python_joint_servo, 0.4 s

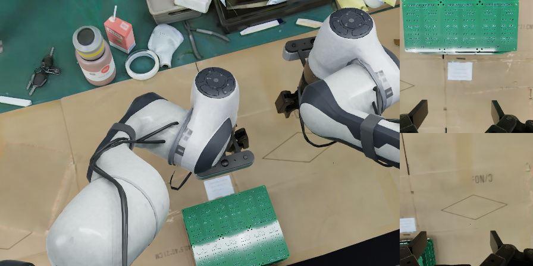R joints 40 -15 -33 -141 -10 127 18, 450 -248 230, 0 0 -100, -7 -100 0, 88. L joints 12 11 -50 -127 9 131 136, 414 -22 170, -7 2 -100, -1 100 2, 88. Camera 81 108 1266, 35 -10 -93, -28 -96 0
right.servo_j([0.702, -0.261, -0.576, -2.452, -0.174, 2.208, 0.320])
right.gripper.move(0.088)
left.servo_j([0.210, 0.185, -0.873, -2.212, 0.152, 2.278, 2.371])
left.gripper.move(0.088)

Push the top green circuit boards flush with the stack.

left.servo_j([0.213, 0.205, -0.876, -2.204, 0.145, 2.277, 2.381])
